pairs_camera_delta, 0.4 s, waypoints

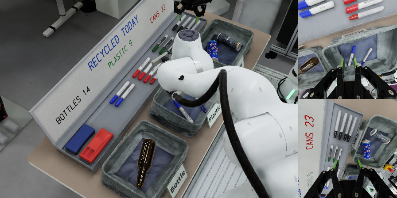R 180 -364 1546, -1 60 80, 98 16 -11, 69. L 112 -21 1366, -6 54 84, 65 -61 44, 35. Camera 1199, 1 -60 -80

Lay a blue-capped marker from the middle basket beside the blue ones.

R: position x=+0 y=+0 z=+0 rotation rx=+0.1 ry=+0.1 rz=+0.1 grip=+1 | L: position x=+38 y=+45 z=+39 rotation rx=+0.2 ry=+9.0 rz=+16.0 grip=-1
